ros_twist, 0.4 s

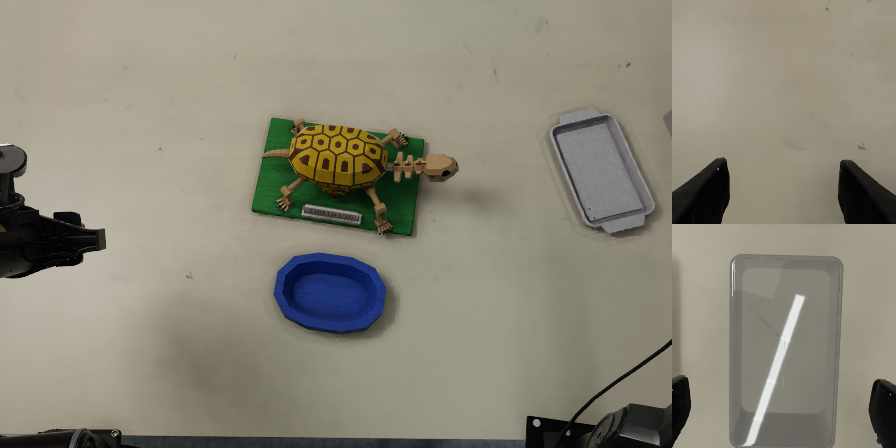R 395 -523 112, 25 7 -97, 25 -97 -1, 99. L 229 306 195, 40 1 -92, 4 -100 1, 58. Camera 7 -7 865, 33 1 -94, 0 -100 -1

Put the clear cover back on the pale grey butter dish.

right_twist: {linear: {x: 0.014, y: 0.003, z: -0.037}, angular: {x: 0.00, y: 0.00, z: 0.00}}
right_gripper: {position: 0.100}
left_twist: {linear: {x: 0.000, y: 0.000, z: 0.000}, angular: {x: 0.00, y: 0.00, z: 0.00}}
left_gripper: {position: 0.060}
